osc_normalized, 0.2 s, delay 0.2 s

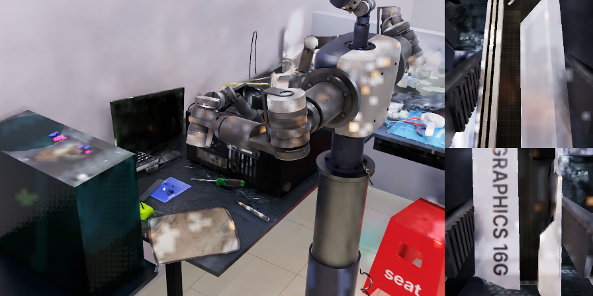R 438 -406 165, 2 38 -92, 100 -6 0, 52. L 448 -230 168, -4 -66 -75, -100 6 0, 52. Camera -625 1514 1222, 52 -71 -48, -81 -59 0

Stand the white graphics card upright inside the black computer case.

[0.000, -0.004, -0.015, 0.000, 0.000, 0.000, 0.06, -0.003, 0.000, -0.012, 0.000, 0.000, 0.000, 0.06]
